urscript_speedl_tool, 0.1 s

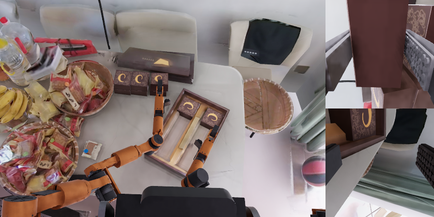R 249 1240 506, 43 42 80, 22 -91 36, 71. L 9 1267 758, 3 27 96, -1 96 -27, 47. Camera 1364, 2 89 45, 100 -2 0

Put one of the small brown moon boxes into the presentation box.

speedl(in_tool([0.000, 0.000, 0.000, 0.00, 0.00, 0.00]), a=5) # right
rq_move(0) # right
speedl(in_tool([-0.005, -0.047, -0.026, 0.01, 0.02, 0.03]), a=5) # left
rq_move(100) # left
